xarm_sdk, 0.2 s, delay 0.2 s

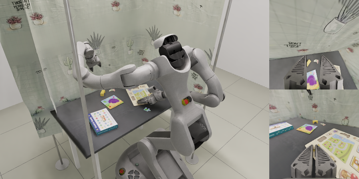R 364 -121 24, 75 40 -53, 47 -89 0, 10. L 696 63 274, 46 -42 -78, -23 -91 35, 64. Base. Camera -673 810 1103, 63 -54 -56, -65 -76 0
right.set_servo_cartesian([364.3, -121.0, 24.1, -179.8, -58.2, 27.6])
right.set_gripper_position(69)
left.set_servo_cartesian([696.5, 62.9, 274.4, 156.1, -31.1, -1.3])
left.set_gripper_position(455)
base.move(0.0, 0.0, 0.0)

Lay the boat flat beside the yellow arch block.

right.set_servo_cartesian([367.7, -119.9, 31.8, -180.1, -58.5, 27.7])
right.set_gripper_position(0)
left.set_servo_cartesian([696.5, 62.9, 274.6, 156.2, -31.2, -1.4])
left.set_gripper_position(464)
